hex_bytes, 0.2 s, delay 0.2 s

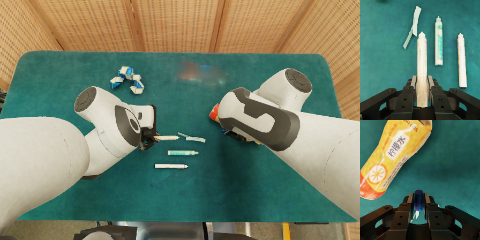R 178 741 260, -26 96 -1, 4 0 -100, 14. L -81 769 240, 40 92 1, 2 0 -100, 14. Camera 858, 1 93 37, 100 -1 0

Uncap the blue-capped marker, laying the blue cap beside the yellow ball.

9327D67B18057EA82BFFF7C47FE854800800800FFF
